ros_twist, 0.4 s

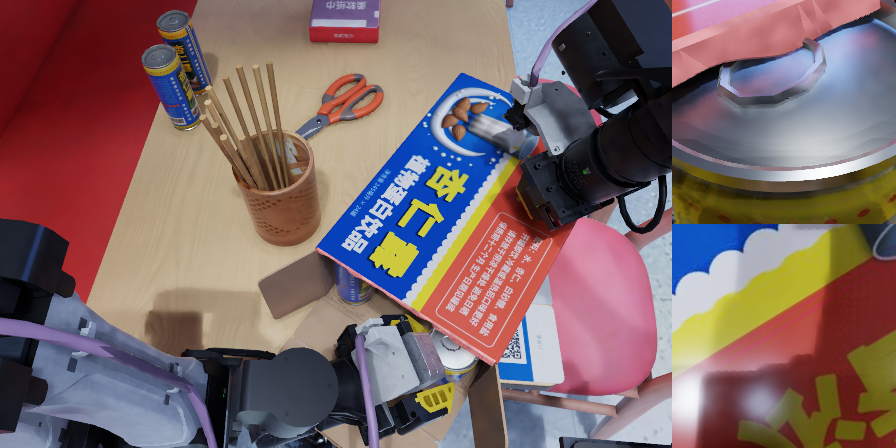R 255 -166 152, 30 17 -94, 48 -88 0, 0. L 91 -59 82, 39 -87 -30, -92 -40 -2, 50. Camera -39 6 581, 50 8 -86, 8 -100 -5

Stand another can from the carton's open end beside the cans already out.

right_twist: {linear: {x: 0.001, y: -0.001, z: 0.000}, angular: {x: 0.00, y: 0.00, z: 0.00}}
right_gripper: {position: 0.000}
left_twist: {linear: {x: -0.029, y: 0.026, z: 0.000}, angular: {x: 0.01, y: 0.00, z: 0.20}}
left_gripper: {position: 0.034}
